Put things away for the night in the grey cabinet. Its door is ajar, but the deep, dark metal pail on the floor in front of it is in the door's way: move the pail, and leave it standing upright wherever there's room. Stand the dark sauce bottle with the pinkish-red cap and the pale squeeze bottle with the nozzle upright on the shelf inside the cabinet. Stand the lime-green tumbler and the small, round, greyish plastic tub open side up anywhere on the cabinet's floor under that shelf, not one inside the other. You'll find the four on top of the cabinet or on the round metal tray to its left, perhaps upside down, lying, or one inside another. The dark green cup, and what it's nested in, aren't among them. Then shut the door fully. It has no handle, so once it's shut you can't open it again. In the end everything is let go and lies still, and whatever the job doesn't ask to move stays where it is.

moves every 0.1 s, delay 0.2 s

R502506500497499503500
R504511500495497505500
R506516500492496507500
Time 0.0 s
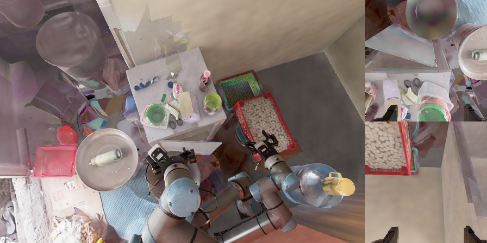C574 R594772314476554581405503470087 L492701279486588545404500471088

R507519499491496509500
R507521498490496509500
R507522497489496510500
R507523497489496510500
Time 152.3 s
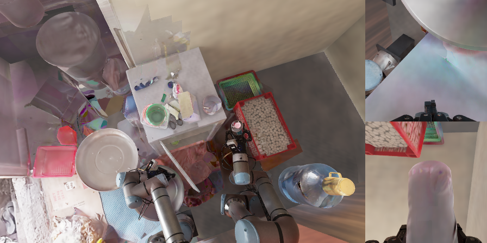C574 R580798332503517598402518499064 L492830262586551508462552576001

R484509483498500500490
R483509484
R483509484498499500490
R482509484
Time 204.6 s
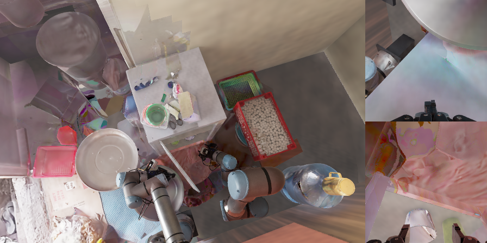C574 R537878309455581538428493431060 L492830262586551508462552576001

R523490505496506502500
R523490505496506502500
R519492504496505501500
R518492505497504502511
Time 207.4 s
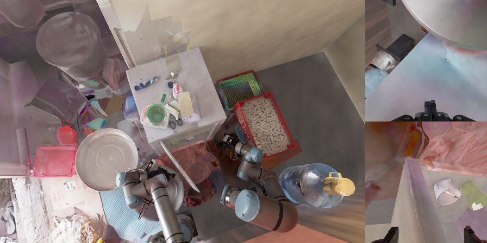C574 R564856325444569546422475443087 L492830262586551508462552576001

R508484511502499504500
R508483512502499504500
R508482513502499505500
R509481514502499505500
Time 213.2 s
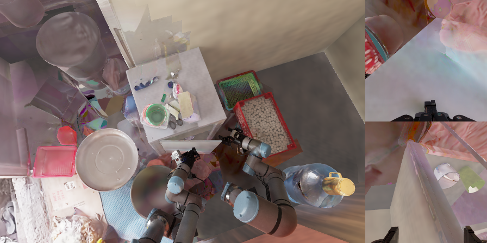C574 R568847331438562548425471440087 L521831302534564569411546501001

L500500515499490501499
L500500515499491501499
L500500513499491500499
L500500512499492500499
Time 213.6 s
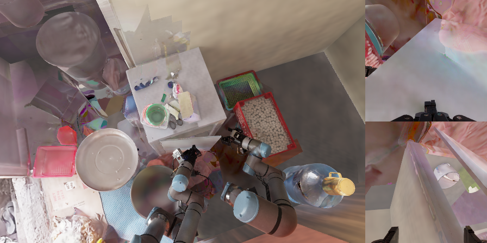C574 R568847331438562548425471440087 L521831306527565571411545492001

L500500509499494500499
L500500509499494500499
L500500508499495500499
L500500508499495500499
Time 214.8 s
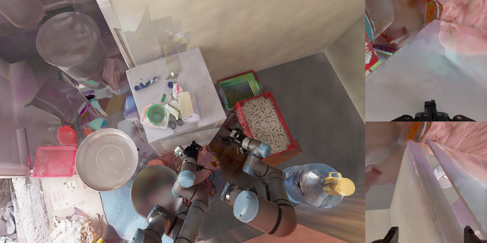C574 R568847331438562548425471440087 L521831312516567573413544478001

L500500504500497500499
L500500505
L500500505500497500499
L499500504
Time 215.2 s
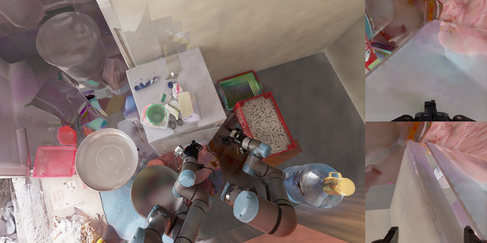C574 R568847331438562548425471440087 L521831313515567573413544477001

L499500504499497500499
L499500504
L500500504
L500500503
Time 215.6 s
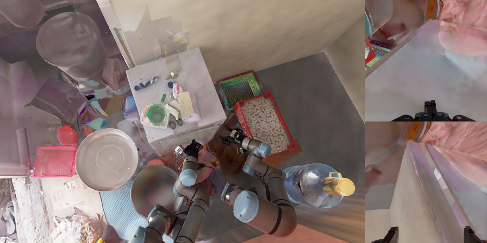C574 R568847331438562548425471440087 L520831314513567573414544475001

L500500502
hold
hold
hold
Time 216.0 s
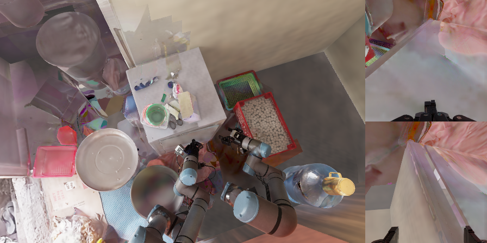C574 R568847331438562548425471440087 L520831315512568573414544473001

hold
L500500501
L500500502
L499500502
L499500503
L499500503
L500500503
L500500503
L500500502
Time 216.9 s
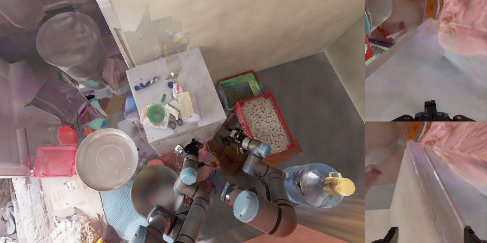C574 R568847331438562548425471440087 L520831315512568573414544473001

L500499502
hold
L500499502
hold
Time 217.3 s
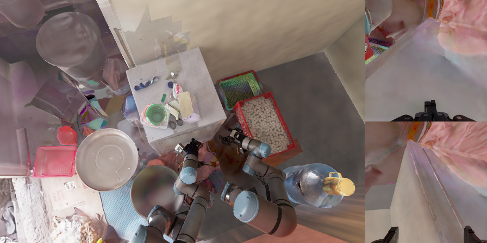C574 R568847331438562548425471440087 L520831316512568573414544473001

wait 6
L500500500
L499500501
hold
L499496496500499500515
L498492492500499500515
L498488487500499500515
L498486484500499500515
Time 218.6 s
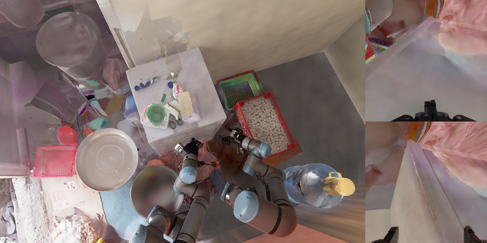C574 R568847331438562548425471440087 L520830317512567573414544473001

L498485482500500500540
L497485481500500500540
L497485482500500500540
L497486482500500500540
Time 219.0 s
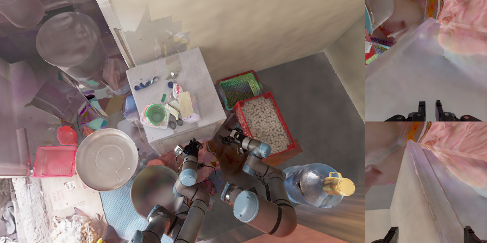C574 R568847331438562548425471440087 L519827313512567573415544473016

L497486483500500500540
L498490487500500500540
L499493491500500500532
L499496494500500500532
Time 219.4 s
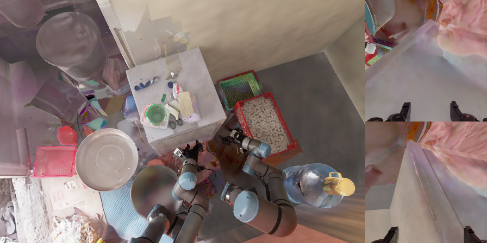C574 R568847331438562548425471440087 L519824310512567573415544473056

L500498497500500500524
L500500498500500500510
hold
hold
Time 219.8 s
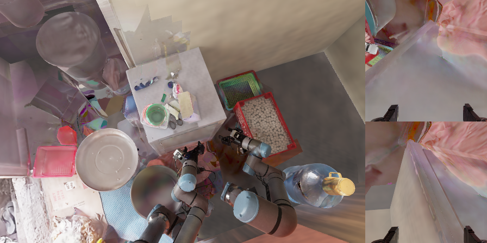C574 R568847331438562548425471440087 L518822308512567573415544473086

hold
hold
hold
hold
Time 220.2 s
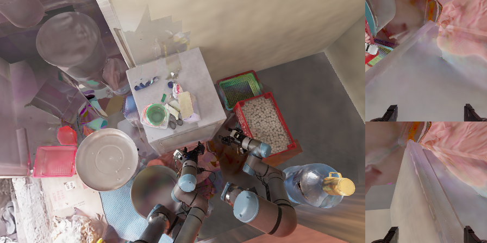C574 R568847331438562548425471440087 L518822307512567573415544473088

hold
hold
hold
hold
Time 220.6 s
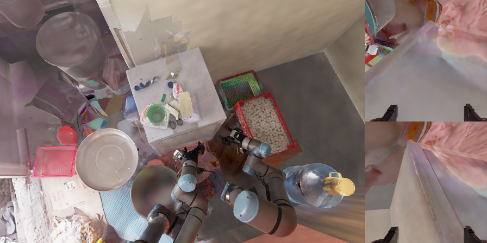C574 R568847331438562548425471440087 L518822307512567573415544473088

hold
hold
hold
hold
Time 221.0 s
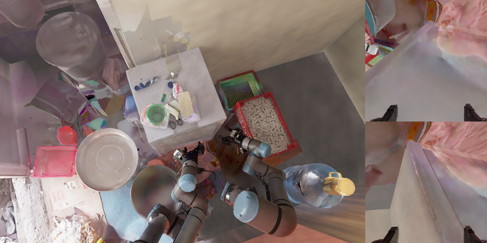C574 R568847331438562548425471440087 L518822307512567573415544473088

done
